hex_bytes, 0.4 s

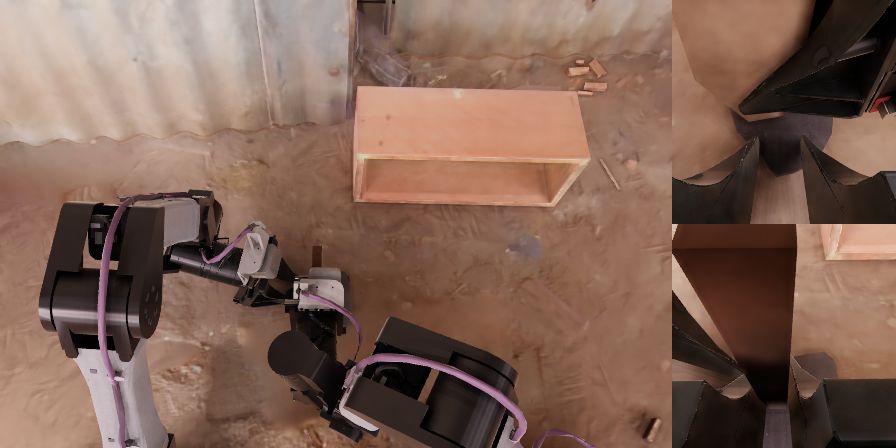R -19 826 298, 0 16 99, 100 1 0, 13. L -55 845 287, 94 30 -17, -18 1 -98, 31. Camera 864, 1 90 43, 100 -1 0

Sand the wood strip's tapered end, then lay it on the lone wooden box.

7F17FB746800800800FFF8018018007FE8057F7A40
